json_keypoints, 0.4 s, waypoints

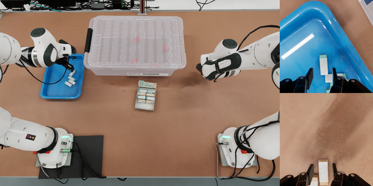R 419 -411 21, 1 -2 -100, 76 65 0, 42. L 448 496 66, -1 -2 -100, -57 -82 2, 42. Camera -82 21 1040, 35 1 -94, 0 -100 -1
{"right": {"points": [417.4, -409.0, 141.3, 395.5, -431.5, 21.4, 442.8, -391.3, 21.2]}, "left": {"points": [448.5, 498.1, 186.1, 430.1, 470.5, 66.7, 465.3, 521.4, 65.5]}}

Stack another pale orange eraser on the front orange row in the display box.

{"right": {"points": [418.8, -409.5, 140.1, 396.0, -431.7, 20.3, 443.5, -391.5, 20.0]}, "left": {"points": [448.6, 498.1, 186.2, 430.2, 470.5, 66.8, 465.3, 521.3, 65.7]}}
